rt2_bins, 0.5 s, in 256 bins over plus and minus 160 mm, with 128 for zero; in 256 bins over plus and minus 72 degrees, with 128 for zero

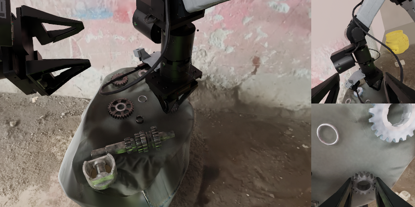R 324 -69 16, -1 -1 -100, 60 -80 0, 35. L 273 89 209, 24 -97 7, -91 -25 -33, 67. Camera -22 -17 408, 66 -3 -75, -2 -100 2

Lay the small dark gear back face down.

0 128 127 130 127 128 128 107 128 128 128 128 128 128 77
